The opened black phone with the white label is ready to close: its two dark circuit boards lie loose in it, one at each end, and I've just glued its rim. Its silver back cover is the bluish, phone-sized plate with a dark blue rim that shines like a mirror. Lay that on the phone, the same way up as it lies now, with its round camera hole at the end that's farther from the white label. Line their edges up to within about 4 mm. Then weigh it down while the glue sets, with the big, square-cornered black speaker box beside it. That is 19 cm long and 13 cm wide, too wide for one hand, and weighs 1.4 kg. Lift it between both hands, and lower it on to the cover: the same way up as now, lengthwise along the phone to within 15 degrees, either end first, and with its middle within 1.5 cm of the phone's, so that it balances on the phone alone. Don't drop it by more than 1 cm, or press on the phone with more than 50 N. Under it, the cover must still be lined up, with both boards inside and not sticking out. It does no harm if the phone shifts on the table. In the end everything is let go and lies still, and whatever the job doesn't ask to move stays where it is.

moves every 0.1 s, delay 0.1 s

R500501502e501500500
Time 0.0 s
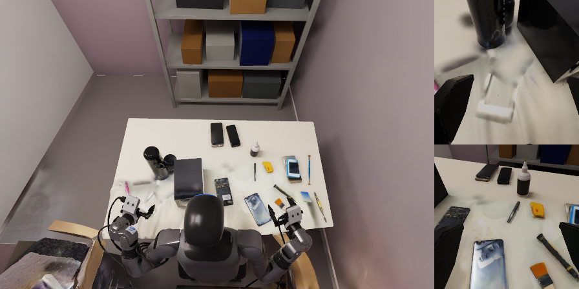C561 R563746319466526591594503534082e548754255 L427752321532559574593496463082e428750260

R498504506498500500500e503499501
R496509512496499500500e506498501
R493514517493498499500e510496502
R489520521491497499500e512495503
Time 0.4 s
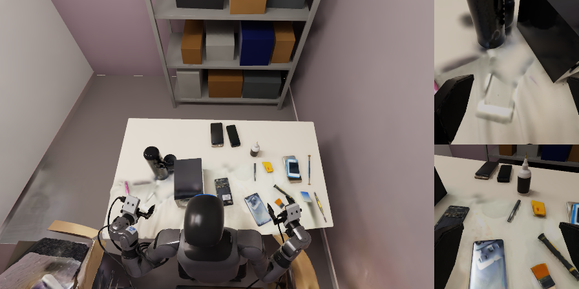C561 R562749323466530589594504535082e550753255 L427752321532559574593496463082e428750260

R486527522488497498500e513494503
R483534521486497497500e514493503
R481539517484497496500e514492503
R480543512483497494500e513491503
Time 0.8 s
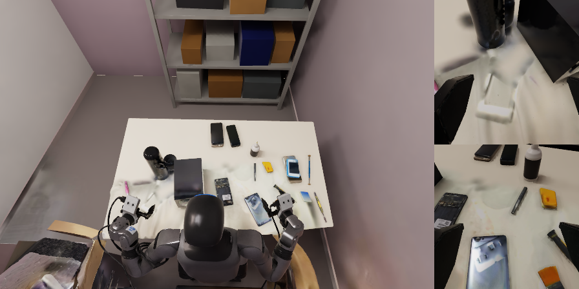C561 R557759330465545582593505537082e555751257 L427752321532559574593496463082e428750260

R479545506483497493500e513491503
R480546500483497492500e511492503
R482544494484497491500e510492503
R486539490485497491500e509493503
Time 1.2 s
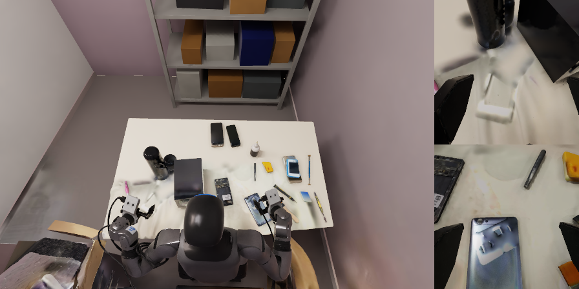C561 R551775331468564570592503540082e559748258 L427752321532559574593496463082e428750260

R489533488488498491500e507493502
R493525489491498493500e505495501
R495515492494499496500e503497501
R498507497497499498500e502499501
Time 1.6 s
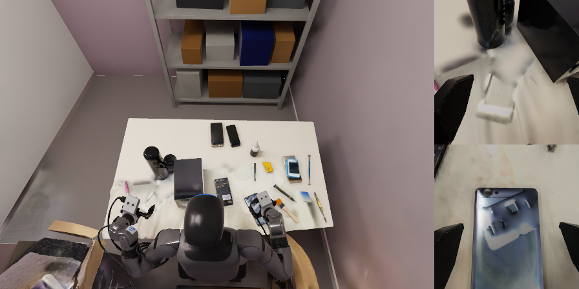C561 R548785327472575560591500542082e561746258 L427752321532559574593496463082e428750260

R500502499
hold
R501498501
R501498501
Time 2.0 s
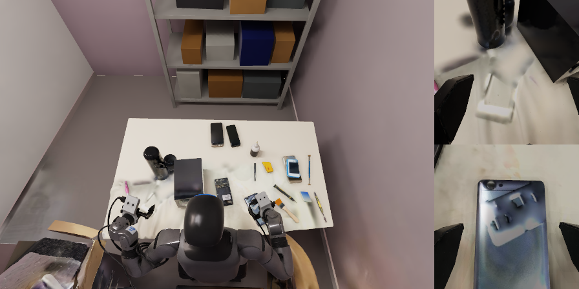C561 R547786327473576558591500542082e562746258 L427752321532559574593496463082e428750260

R501498502
R501498502
R501498501
hold
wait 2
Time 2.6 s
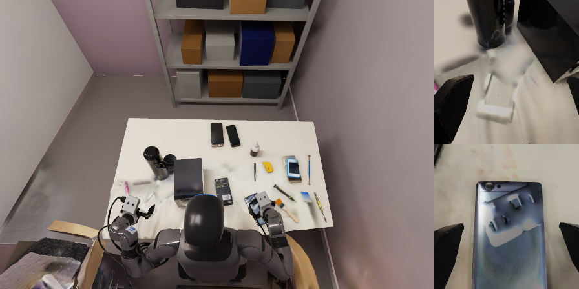C561 R548786327473576559591499542082e562746259 L427752321532559574593496463082e428750260

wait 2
R499502501
R499504501
R499506502499501499500
R499506502
R499507502
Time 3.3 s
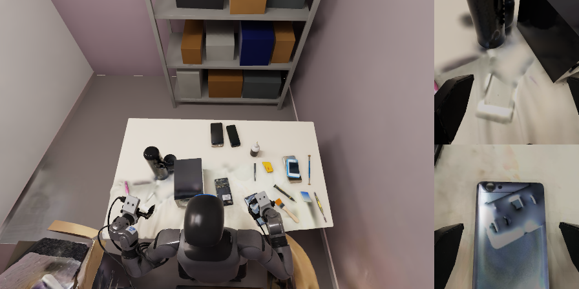C561 R547786328473576559591499542082e562746259 L427752321532559574593496463082e428750260

R500507502498501500500
R499507503
R499506502
R500505500
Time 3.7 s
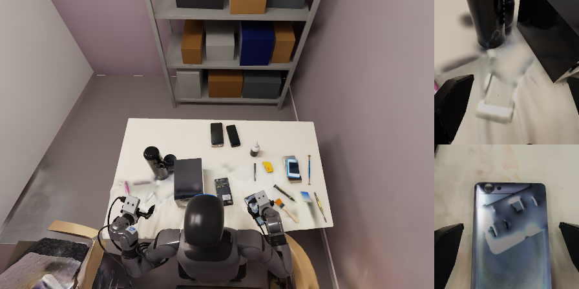C561 R547788328474577558591500541082e561747260 L427752321532559574593496463082e428750260

R500502501
hold
hold
hold
hold
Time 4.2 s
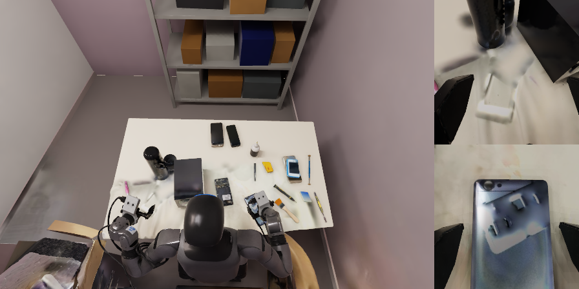C561 R547789328474577558591500541082e561747260 L427752321532559574593496463082e428750260

hold
hold
R500502500
R500504500
R500505500
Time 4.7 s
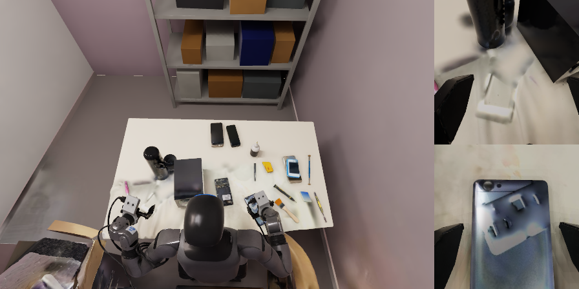C561 R547789328474577558591500541082e561747261 L427752321532559574593496463082e428750260

R500505500
R500505500
R500503500
R500503500
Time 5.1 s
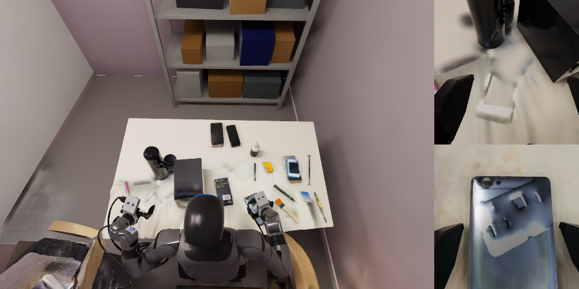C561 R547791328474577558591500541082e561748260 L427752321532559574593496463082e428750260

R500503500
R500504500
R500504500
R500505500
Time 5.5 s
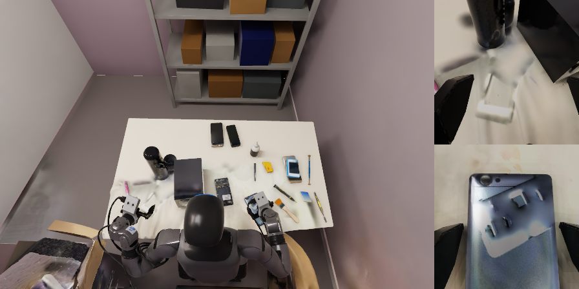C561 R547792329474577558591500541082e561748261 L427752321532559574593496463082e428750260

R500500500
R500500500500500500500
hold
hold
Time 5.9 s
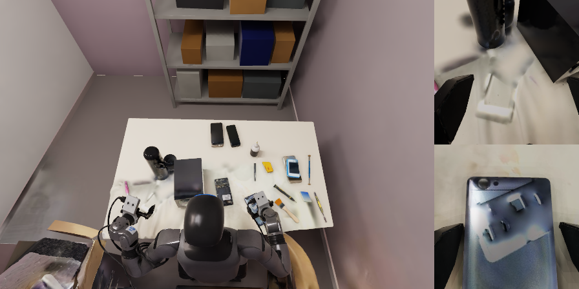C561 R547792329474577559591499541082e560748261 L427752321532559574593496463082e428750260

R500500499500500500460
R500500499500500500460
R500500499500500500460
R500501499499500500460
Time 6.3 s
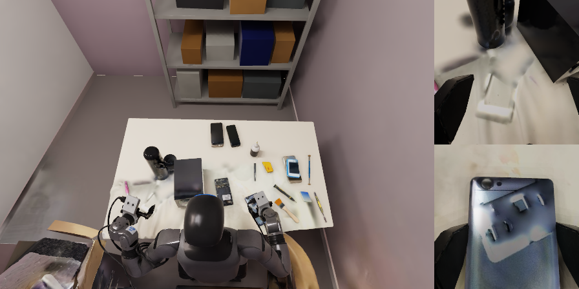C561 R547792329474577559591499541070e560748261 L427752321532559574593496463082e428750260

R500500499500500500460
R500496499
R500492500
R499479502498500499490
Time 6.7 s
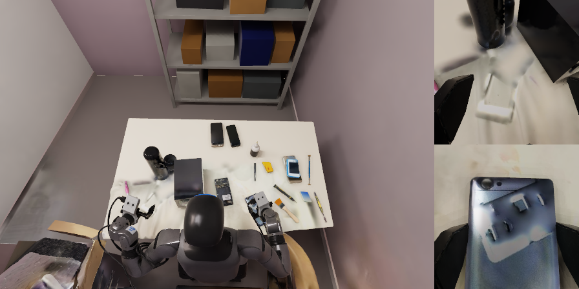C561 R547792329475577559591499541070e561748261 L427752321532559574593496463082e428750260

R498469504497499498490
R498476504
R499489500
R500498500
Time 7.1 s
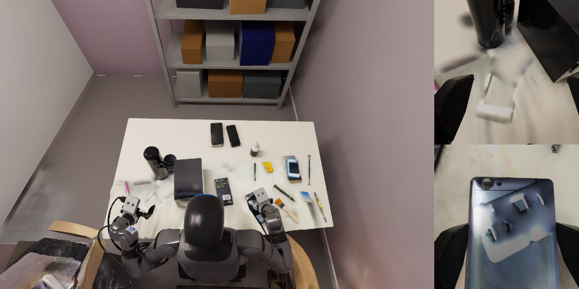C561 R547784329475579556591499542070e563747264 L427752321532559574593496463082e428750260

R500498502
R501498502
R500498502
hold
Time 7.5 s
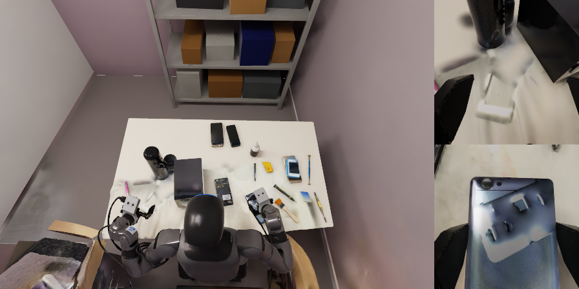C561 R547784330476579556591498542070e563747264 L427752321532559574593496463082e428750260

hold
hold
hold
R499500501e500500500
R495499504502499501490e500501502
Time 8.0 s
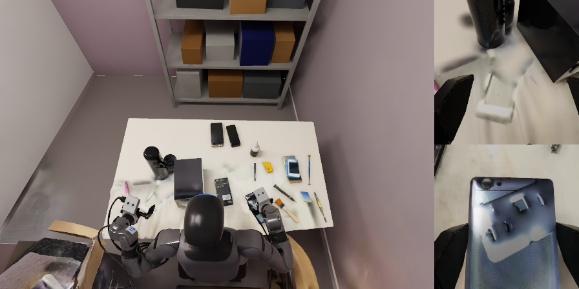C561 R547784330475579556591498542070e563747264 L427752321532559574593496463082e428750260

R489499508503498502490e500501505
R482499512505497503490e500502508
R477498515506497504490e500503511
R472497517506498505490e500503513
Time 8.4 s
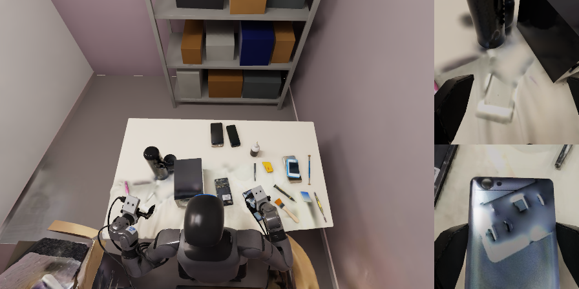C561 R542783334472575560590498544070e563748267 L427752321532559574593496463082e428750260

R468496518507498505490e500503516
R465496517506499506490e500503518
R463496516505500507490e500502519
R463496514504501508490e500502520
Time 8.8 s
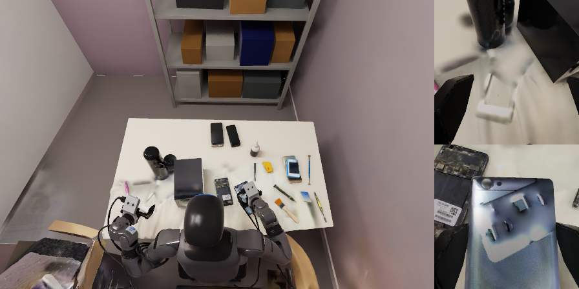C561 R530780342467567567589498545070e563749273 L427752321532559574593496463082e428750260

R465498511503502508490e499501520
R468499508501504507490e499500520
R471501505499505506490e498499521
R475504502496506504490e498499521
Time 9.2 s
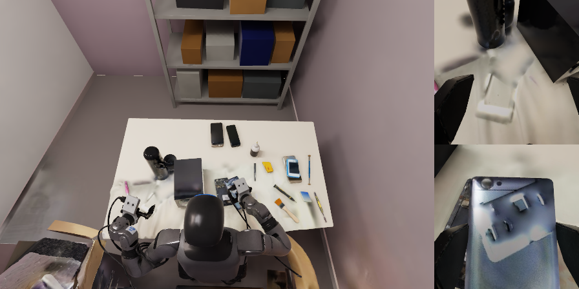C561 R520778346465562571591503542070e563749280 L427752321532559574593496463082e428750260

R480507499494508503490e497498520
R486510496492509501490e498497520
R491512493491509499490e498496518
R495513492490509497490e497496517
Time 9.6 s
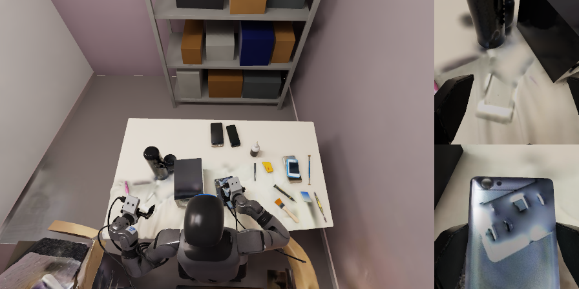C561 R514780346472566570595506532070e562748288 L427752321532559574593496463082e428750260

R499514491490509495490e497496515
R503514491491509494490e497496514
R505512491492508494490e498496511
R505510492493506494490e498497509
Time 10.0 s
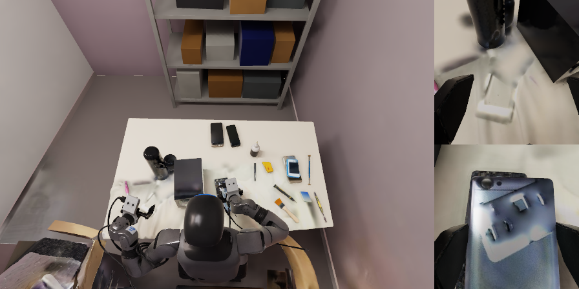C561 R515784343484574565598502521070e561746293 L427752321532559574593496463082e428750260

R504508493494505495490e498498507
R503505496496503497490e499498505
R501502498e499499502
hold
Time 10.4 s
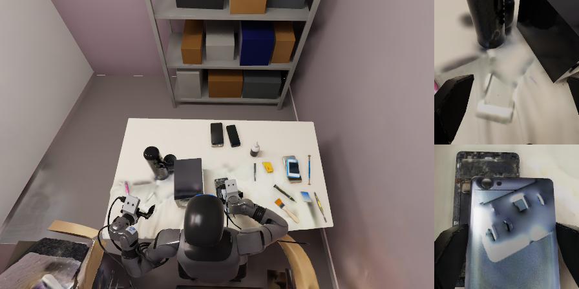C561 R516786341490579561598499517070e561745295 L427752321532559574593496463082e428750260

hold
R499499502
R499499502
hold
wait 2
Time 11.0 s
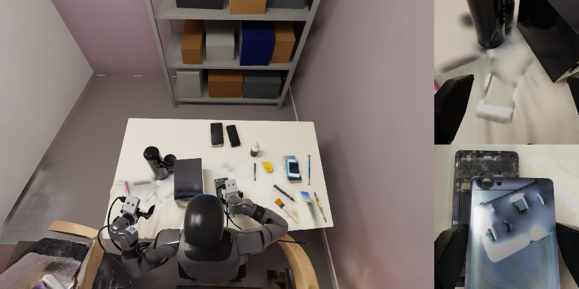C561 R516786342490579561599499517070e560746295 L427752321532559574593496463082e428750260

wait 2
R497501504
R494501508
R493502509
R494503508
R495503507
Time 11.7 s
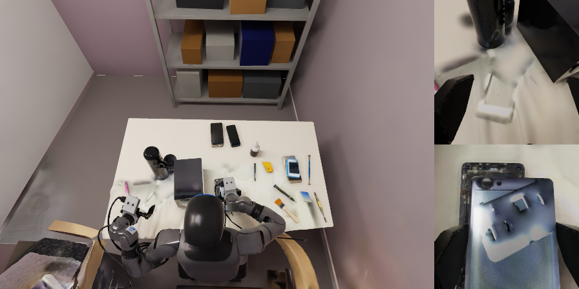C561 R513786345490578562599499517070e558746298 L427752321532559574593496463082e428750260

R496503506
R496502505
R496502504
R496502503
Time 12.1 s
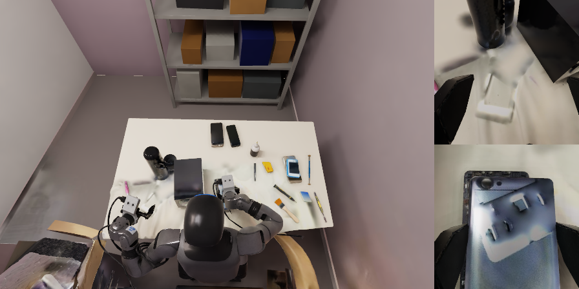C561 R512787347491578562599499516070e556747300 L427752321532559574593496463082e428750260

R497503503
R497503504
R497503504
R497502504
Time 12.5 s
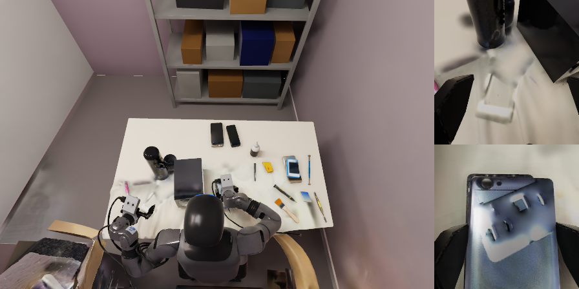C561 R511787348491579561599499516070e555747301 L427752321532559574593496463082e428750260

R497502504
R497502505501499499490
R497502505
R497501505
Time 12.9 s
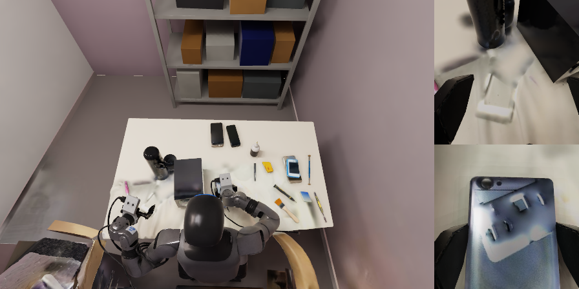C561 R510788350491579561599499517070e554747302 L427752321532559574593496463082e428750260

R497502504
R497502505
R497502505
R498500503
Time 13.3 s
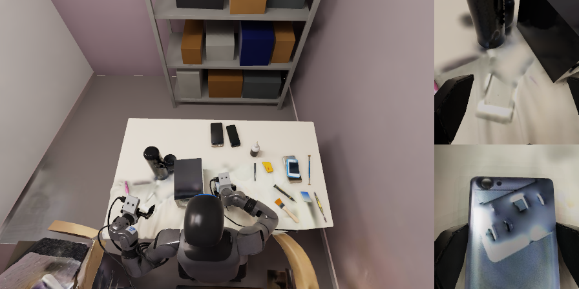C561 R508789351491579561599499517070e552747303 L427752321532559574593496463082e428750260

R499500502
hold
hold
hold
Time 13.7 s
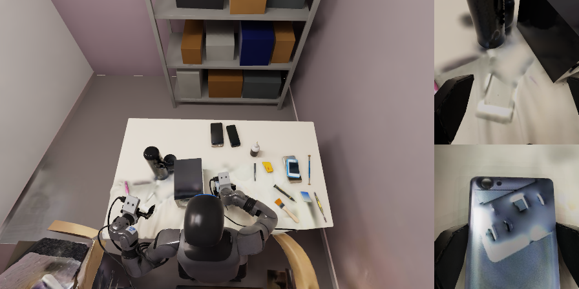C561 R508789351491579561599499517070e552747303 L427752321532559574593496463082e428750260

hold
R499500501501499500490
R498501500
R499502500
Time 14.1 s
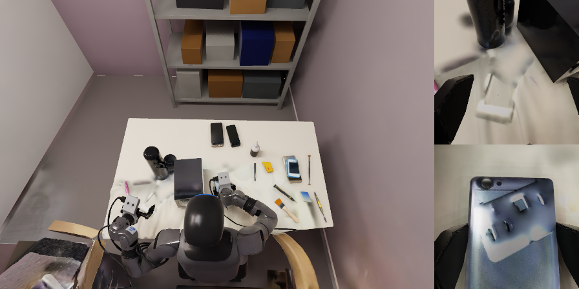C561 R508789352490578561598498518070e552747303 L427752321532559574593496463082e428750260

R500503500
R501503500
R500504500
R500503499
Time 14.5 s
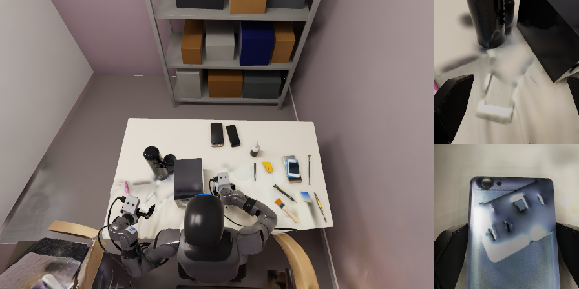C561 R508790352490578562598498518070e552748303 L427752321532559574593496463082e428750260

R500502499
R501501499
R501502499
R501502499
hold
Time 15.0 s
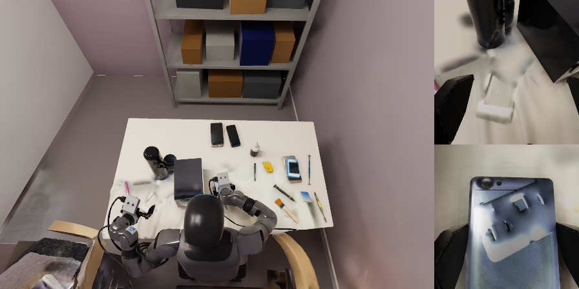C561 R508790352490578562598498518070e551748303 L427752321532559574593496463082e428750260

hold
hold
R501500499500500500514
R501500499500500500513
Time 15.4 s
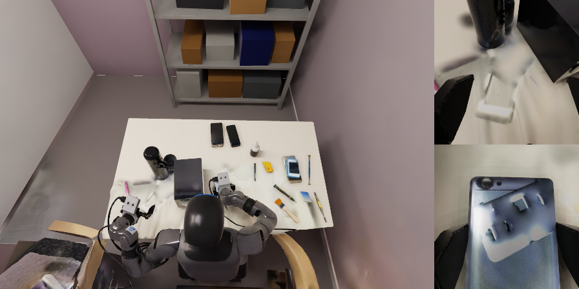C561 R508790352490578562598499518070e552748303 L427752321532559574593496463082e428750260

R500500500500500500510
hold
hold
hold
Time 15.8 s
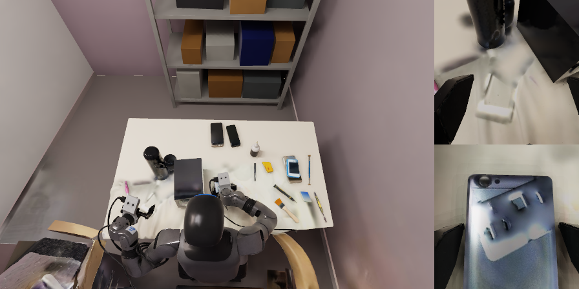C561 R508791351490578561598499517081e552748303 L427752321532559574593496463082e428750260

hold
R499495500
R500490500
R499483500
R500478500
R500485500
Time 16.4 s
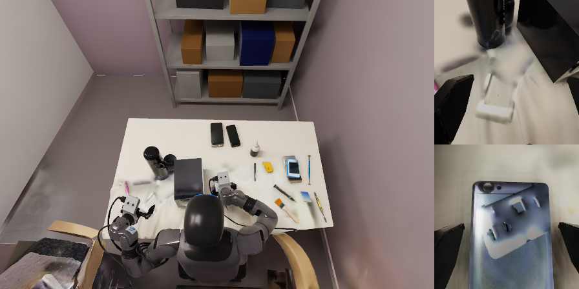C561 R508786352490578562598498518081e552747304 L427752321532559574593496463082e428750260

R500493499
hold
hold
hold
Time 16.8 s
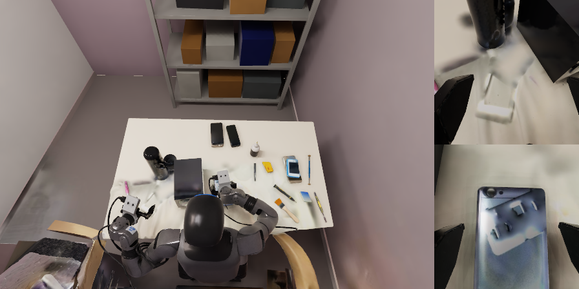C561 R508784351490578562598499518081e552746304 L427752321532559574593496463082e428750260

hold
hold
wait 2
R498486502502497508500
R495472503503495516500
